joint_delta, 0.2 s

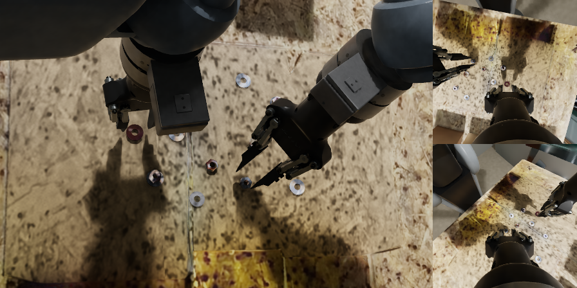R joints -130 -68 65 104 49 0 -33, 331 -32 28, -22 31 -92, 81 58 0, 25. L joints 142 56 -87 -104 8 -12 60, 401 108 23, 0 -1 -100, -12 99 0, 31. Camera 148 199 700, 31 -26 -91, -9 -97 25

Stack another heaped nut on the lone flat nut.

R528454510544513400528501 L500500500500500500500501
